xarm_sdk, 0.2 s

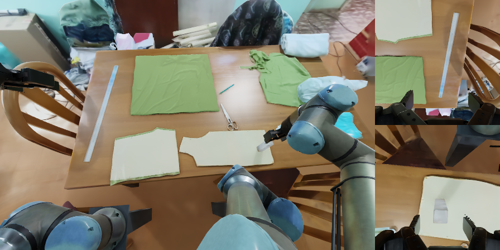R 281 -413 141, 1 0 -100, -10 100 0, 70. L 374 357 421, 46 -2 -89, 1 100 -2, 88. Camera 73 0 757, 44 -7 -90, -8 -100 3
right.set_servo_cartesian([281.0, -413.4, 141.0, -179.9, 0.3, -174.5])
right.set_gripper_position(683)
left.set_servo_cartesian([373.9, 357.0, 420.7, -179.0, 27.6, 179.9])
left.set_gripper_position(850)

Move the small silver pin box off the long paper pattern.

right.set_servo_cartesian([281.9, -413.4, 126.6, -179.9, 0.3, -174.5])
right.set_gripper_position(559)
